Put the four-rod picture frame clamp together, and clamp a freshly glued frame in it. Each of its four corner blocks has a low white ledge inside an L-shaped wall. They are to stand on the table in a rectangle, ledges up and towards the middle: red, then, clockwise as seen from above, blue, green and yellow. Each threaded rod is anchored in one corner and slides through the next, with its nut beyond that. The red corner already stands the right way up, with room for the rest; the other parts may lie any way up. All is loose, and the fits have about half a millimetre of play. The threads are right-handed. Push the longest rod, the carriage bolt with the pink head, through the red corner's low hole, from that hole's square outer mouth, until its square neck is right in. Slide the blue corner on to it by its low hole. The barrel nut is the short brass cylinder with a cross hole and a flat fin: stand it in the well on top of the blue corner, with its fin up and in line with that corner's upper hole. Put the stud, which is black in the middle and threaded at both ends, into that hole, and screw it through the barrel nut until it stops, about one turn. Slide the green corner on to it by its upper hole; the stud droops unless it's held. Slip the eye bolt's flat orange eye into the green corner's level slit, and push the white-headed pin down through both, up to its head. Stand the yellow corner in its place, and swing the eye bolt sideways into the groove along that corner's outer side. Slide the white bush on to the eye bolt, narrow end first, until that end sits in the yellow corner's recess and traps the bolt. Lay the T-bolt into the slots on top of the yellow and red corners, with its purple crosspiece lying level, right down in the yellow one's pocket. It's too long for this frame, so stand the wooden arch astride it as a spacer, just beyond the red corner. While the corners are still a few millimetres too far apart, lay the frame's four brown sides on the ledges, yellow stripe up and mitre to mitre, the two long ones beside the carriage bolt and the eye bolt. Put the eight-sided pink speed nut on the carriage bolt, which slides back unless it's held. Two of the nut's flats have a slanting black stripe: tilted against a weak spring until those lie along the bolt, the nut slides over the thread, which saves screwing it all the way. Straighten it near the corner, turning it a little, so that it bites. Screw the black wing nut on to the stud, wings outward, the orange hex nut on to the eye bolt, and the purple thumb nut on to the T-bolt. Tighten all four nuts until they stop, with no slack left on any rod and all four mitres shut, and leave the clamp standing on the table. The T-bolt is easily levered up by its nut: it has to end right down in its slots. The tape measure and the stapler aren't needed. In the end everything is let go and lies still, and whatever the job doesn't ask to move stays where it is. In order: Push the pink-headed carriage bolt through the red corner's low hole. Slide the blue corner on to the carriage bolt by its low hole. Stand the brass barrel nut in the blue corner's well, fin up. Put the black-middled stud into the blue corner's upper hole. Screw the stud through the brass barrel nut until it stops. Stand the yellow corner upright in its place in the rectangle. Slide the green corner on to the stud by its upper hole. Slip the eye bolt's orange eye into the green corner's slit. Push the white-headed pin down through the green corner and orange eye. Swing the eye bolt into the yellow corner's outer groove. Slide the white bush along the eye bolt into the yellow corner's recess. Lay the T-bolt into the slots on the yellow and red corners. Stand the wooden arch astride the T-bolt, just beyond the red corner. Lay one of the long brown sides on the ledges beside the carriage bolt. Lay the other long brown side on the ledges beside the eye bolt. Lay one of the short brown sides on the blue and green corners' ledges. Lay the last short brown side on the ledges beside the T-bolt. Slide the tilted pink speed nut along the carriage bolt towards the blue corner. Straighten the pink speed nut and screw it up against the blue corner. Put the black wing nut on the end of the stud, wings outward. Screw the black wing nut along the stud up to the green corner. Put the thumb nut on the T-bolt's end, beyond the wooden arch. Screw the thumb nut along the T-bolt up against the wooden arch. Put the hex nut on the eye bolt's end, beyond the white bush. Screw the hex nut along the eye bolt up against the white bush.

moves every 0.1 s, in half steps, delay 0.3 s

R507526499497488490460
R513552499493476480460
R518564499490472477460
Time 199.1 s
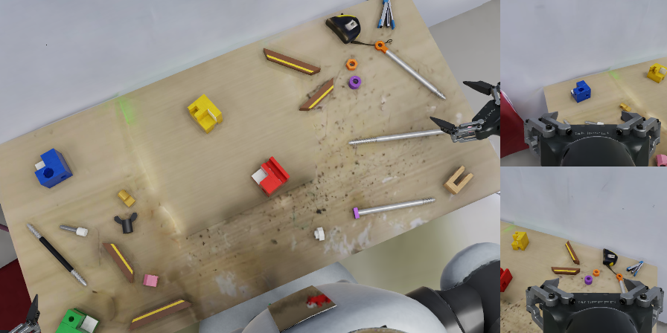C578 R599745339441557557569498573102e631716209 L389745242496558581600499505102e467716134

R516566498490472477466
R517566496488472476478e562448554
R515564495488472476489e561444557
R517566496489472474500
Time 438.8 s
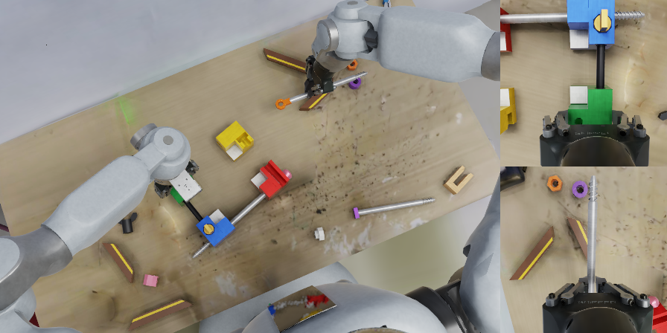C578 R535787355485599494535500406013e613665321 L459803305499600500425499434066e409688242

R449498481500474500490
R442500478499470502490
R444498479497476501490e439482518
R447500481497476501490e433478516
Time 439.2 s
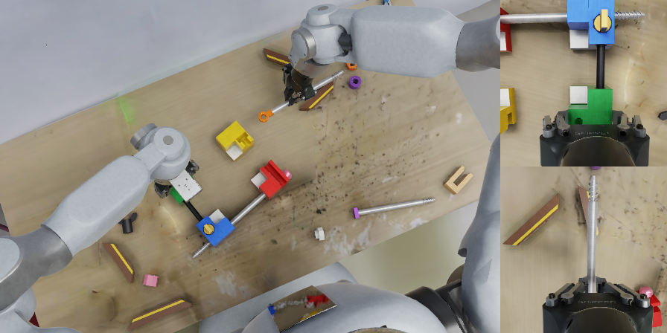C578 R523787350485598490551499414013e603662325 L459803305499600500425499434066e409688242

R442500483502470501490
R447500482500476500490
R446502480499476502490
R441508480498472504490e427492505
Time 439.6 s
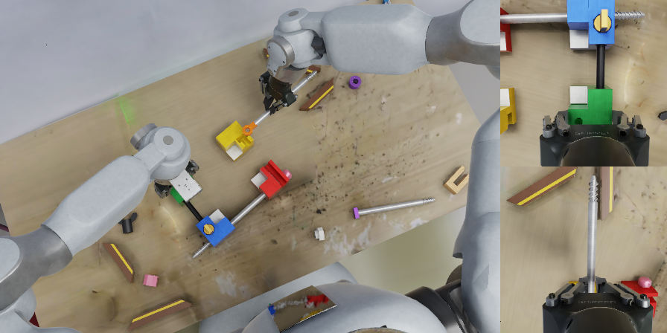C578 R513787345486598486565498424013e592660328 L459803305499600500425499434066e409688242

R444508477497474503490e427488505
R450512486499476502490
R448514485499476502490
R450518480499478502490
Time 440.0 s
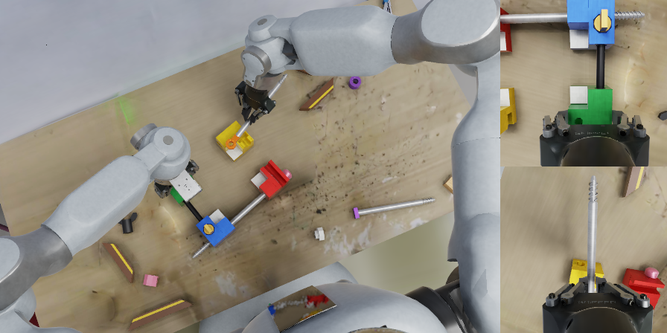C578 R501788339487597481579499439013e580660329 L459803305499600500425499434066e409688242

R466510488499486502490e454498496
R475508492500490500490e461494495
R479508498502490501490
R477508493501490503490
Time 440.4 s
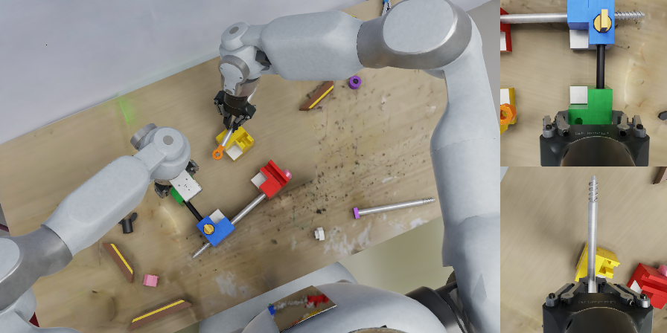C578 R489791334488597477589500454013e567662329 L459803305499600500425499434066e409688242

R482510491500492500490
R483506493500494500490
R487504495500496500490
R490504498500496500490
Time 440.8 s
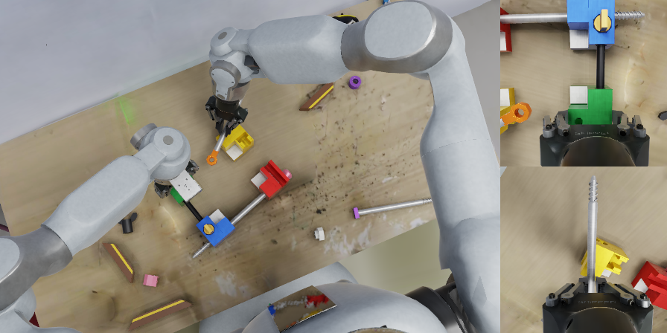C578 R485793332489597476592501460013e561662328 L459803305499600500425499434066e409688242

R489502495500496500490e482494497
R490502498502496501490e484494498
R491502501502494501490
R493500501
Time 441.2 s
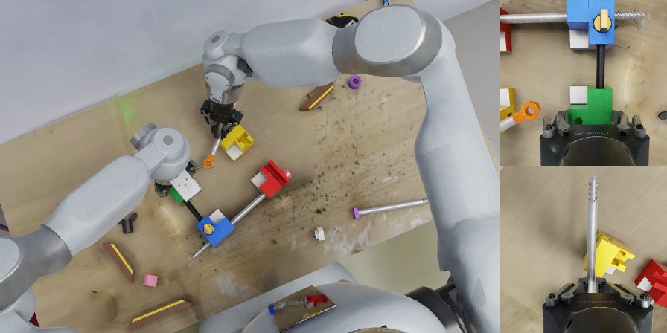C578 R483794330490596475593501463013e559663328 L459803305499600500425499434066e409688242

R496502500
R499500502
hold
hold
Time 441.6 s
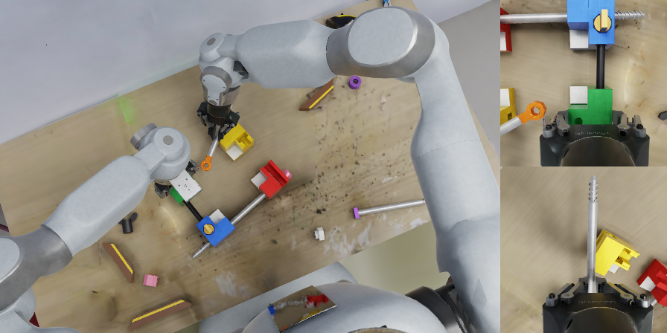C578 R481794329490596475594501465013e556664327 L459803305499600500425499434066e409688242

hold
R485512520501500498504
R470524537500498496500
R471536523
R477542508
R486544492
R488542487
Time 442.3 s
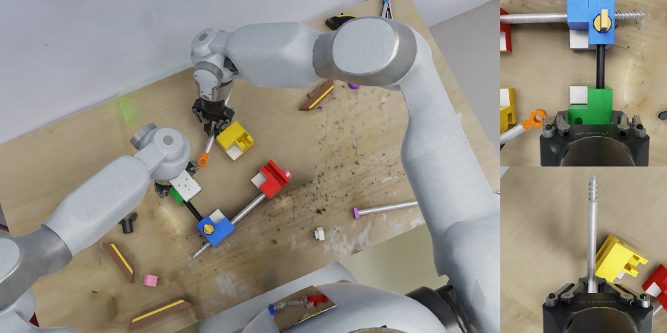C578 R478797333492596475594499467013e551668325 L459803305499600500425499434066e409688242

R487526484500504500500
R487512484500506500500
R488502487500506500500
R490500483500504500500
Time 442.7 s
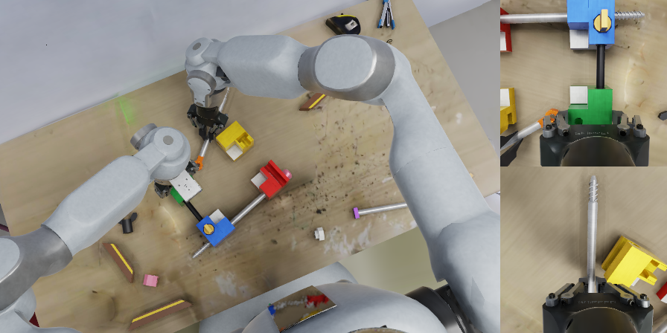C578 R475805332492596475594499466013e546674322 L459803305499600500425499434066e409688242

R491500485500504500500
R490498487499504502500
R489498489499506502500
R492498488500506500500
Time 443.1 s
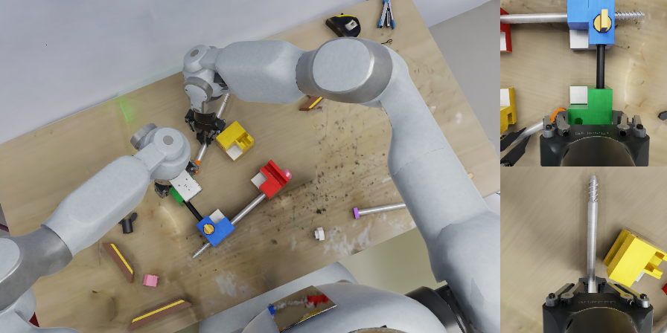C578 R473806329491597476592499462013e545675322 L459803305499600500425499434066e409688242

R490498487500506500500
R490498487500506500500
R492498493
R493498491499502502500e508508501
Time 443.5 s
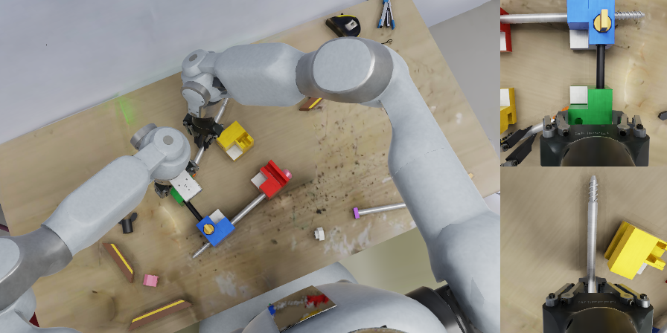C578 R472806327490597476591499459013e546675322 L459803305499600500425499434066e409688242

R491498490499504502500e510510502
R493498486497506501500
R492498488500506500500
R490498487500506500500
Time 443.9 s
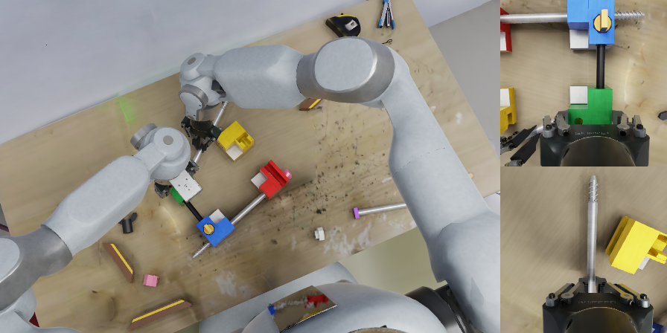C578 R471806326489597477590499456013e546675322 L459803305499600500425499434066e409688242

R489498489
R492498493
R492498493
R494498493
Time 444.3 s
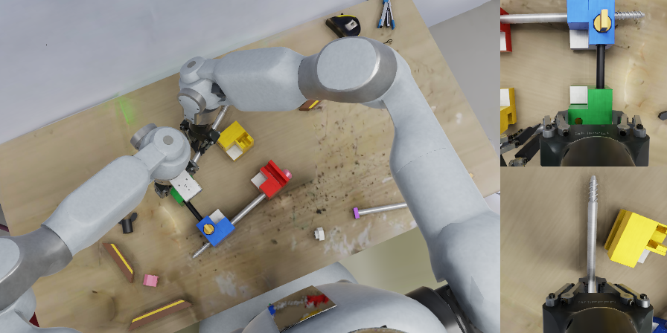C578 R470806324489597477588499452013e547676322 L459803305499600500425499434066e409688242

R493498495
R493498495
R493498495
R493498495
R495498496
R495498496
R497498497
R497498497
R497498497
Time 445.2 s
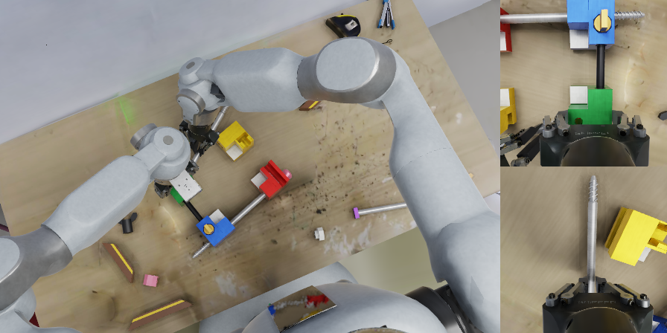C578 R469806324488597477588499452013e547676322 L459803305499600500425499434066e409688242

R497498497
R497498497
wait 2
R498498499500500500514
R498498499500500500514
R503502503500500500510
R507504505
R508506507
R508506507
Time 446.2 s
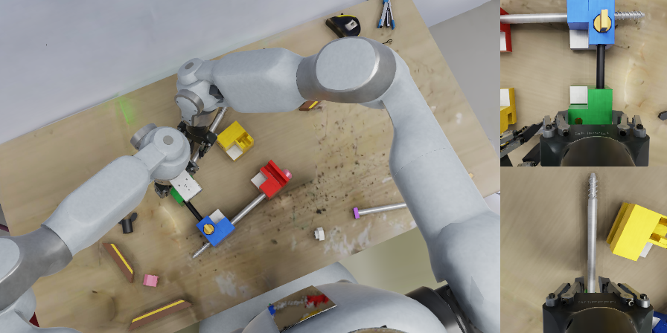C578 R468806322487596476588499452024e547676322 L459803305499600500425499434066e409688242

R508506507
R508506507
R508506507
R508482506
R508456506
R519438506504500502500
R533436505505500504500
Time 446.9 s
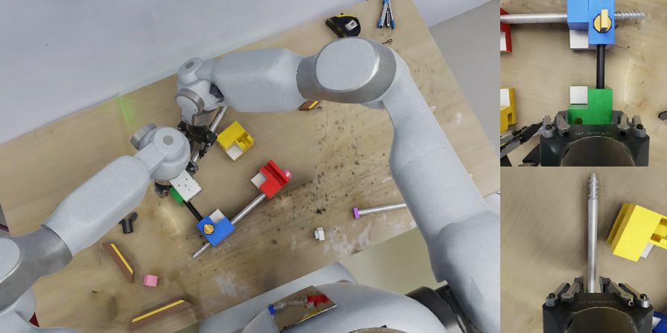C578 R468805323488596476588499452025e547675323 L459803305499600500425499434066e409688242

R535448499502498505500
R546466497503496508500
R562480495507496509500
R578488495507498509500
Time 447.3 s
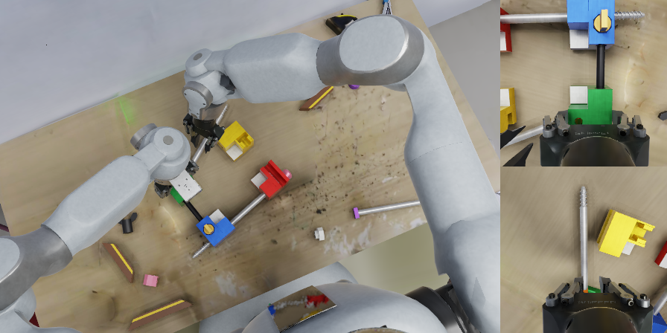C578 R473794324486597478587502451025e555667326 L459803305499600500425499434066e409688242

R549492492504498506500
R550492494504498506500e538462503
R558488500507496509500e549450501
R580488505509496510500
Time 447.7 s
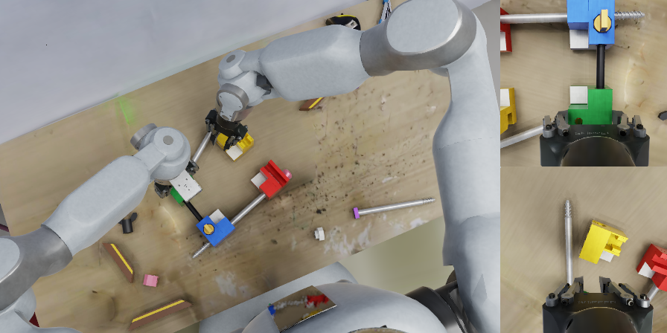C578 R483791324480596482588510453025e569660329 L459803305499600500425499434066e409688242

R546492497504498506500
R547492496502500505500e526462495 L500500500500500500514
R558488502507498509500e535450493 L500500500500500500514
R581490507508496507500 L500500500500500500512
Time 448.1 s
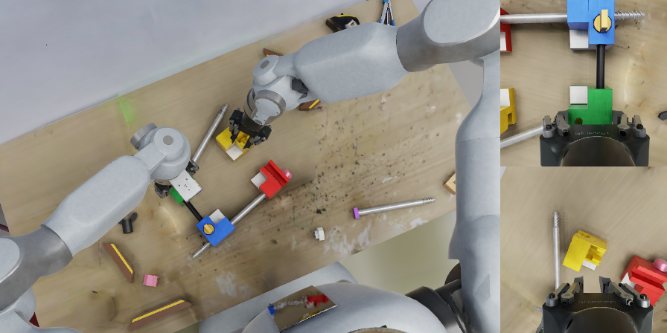C578 R495789325474596487588518456025e581652329 L459803305499600500425499434066e409688242

R552494500504498506500 L497502497
R549492501504500506500e521462491 L497502497
R561490503507498509500e524452488 L497502497
R579490507508498507500 L497502497
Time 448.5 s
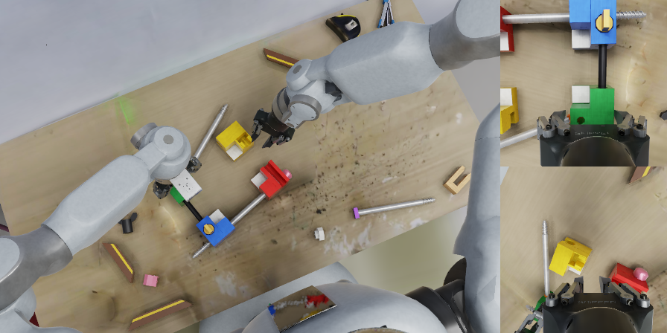C578 R507787325468594490587525458025e589645328 L460802306499600500425500434079e409688242

R555494499504498506500 L497502497
R549492503504500506500e515468489 L497502497
R561488510506502507500e512458486
R576490514507502503500
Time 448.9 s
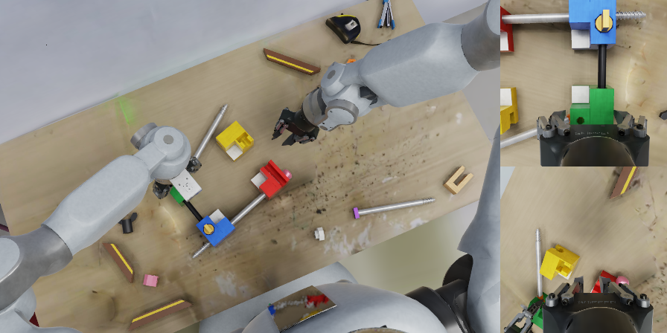C578 R517785327463593494586532460025e596640326 L460803306499600500425500434079e409688242

R572488519506506500500
R568488524506510500500e503460486
R563486526508510501500e492460488
R566490529506510496500 L504482502
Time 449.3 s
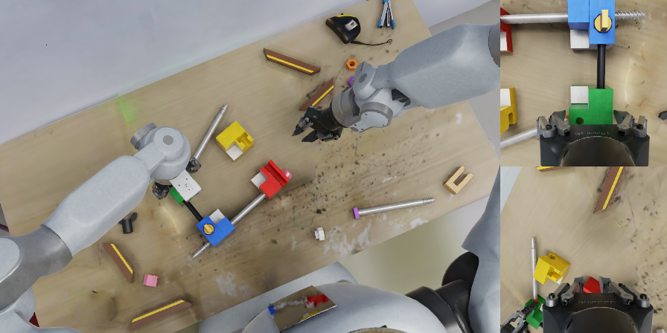C578 R530783329458591498584538461025e601633323 L460803305499600500425499434079e408688242

R564488535505512493500 L506466500
R563488541506514496500e491470490 L510454506
R559490540508514497500e481470494 L492450494504494502500
R562492534507512494500 L471446482506488507500
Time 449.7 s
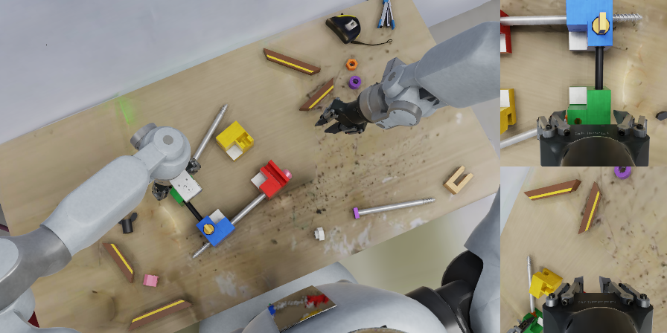C578 R543781335459591506581539456025e602626320 L460801305499600499425499434079e408687241

R543492526504510495500 L473458480504490506500
R520496515e485490500 L472482480506490507500
R506498507e476492505 L451500471509484510500e477482467
L441510460506480511500e475482462
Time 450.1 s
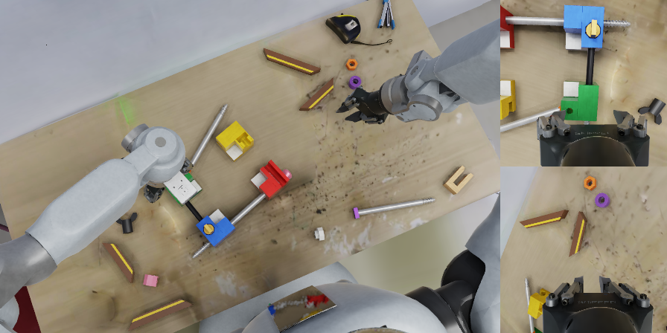C578 R555779342463592513578539450025e602622318 L456792302496600501429497430079e404682238

L464504477504488506500
L465504481506490507500
L450508475509484510500
Re481496503 L440510462506480511500
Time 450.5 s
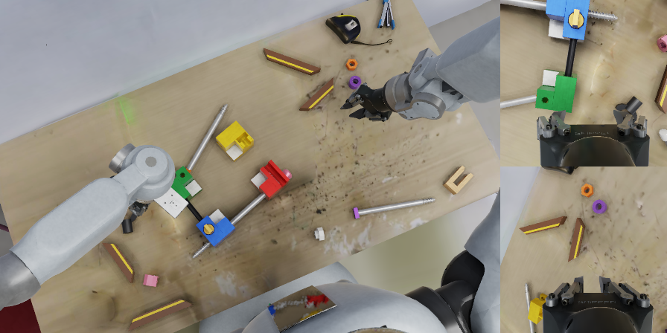C578 R556779343463592514577539450025e599620318 L445791296488599504438496422079e399679231

Re479496504 L464506477504488506500
L463506479506488507500
L448506474506484511500
L440510462506482511500
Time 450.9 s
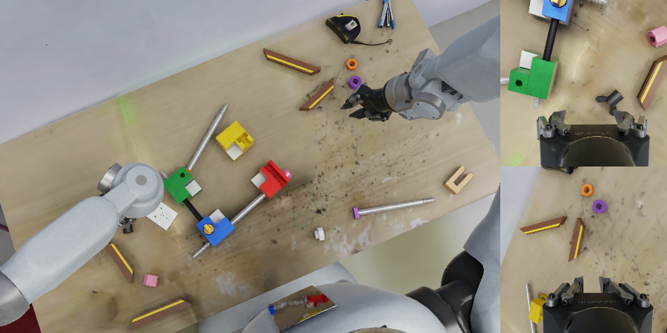C578 R556779343463592514577539449025e598620319 L435793290481598507448496415079e396679224

L463506479506488507500
L462506476503488508465
L451504478507484509465
L448508470505484509475
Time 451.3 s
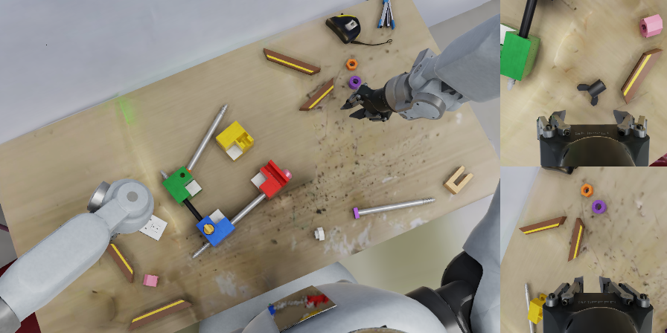C578 R556779343463592514577538450025e597620319 L424794285473596509458497409079e394678218

Re488498502 L460506477505488509493
Re486498503 L467504484506490507500
L475504488503492503500e499510476
L478502491503494503500e500512478
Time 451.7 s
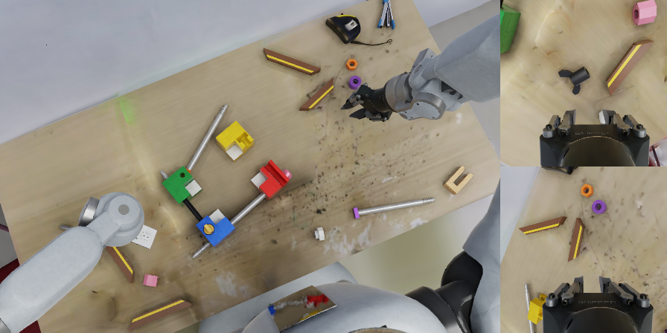C578 R556779343463592514577539449025e597620319 L414795279466594509468498405045e393678213

L480500496503494503500
L484500498
L487500501503496503500
L487500499
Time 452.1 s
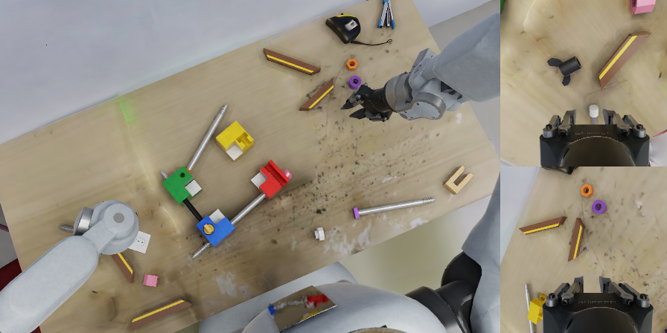C578 R556779343463592514577538450025e595620319 L409796277463592509473498404044e393679209

L492500499
L490500498501498503500e502510486
L490500498501496503500e502514484
L493500497
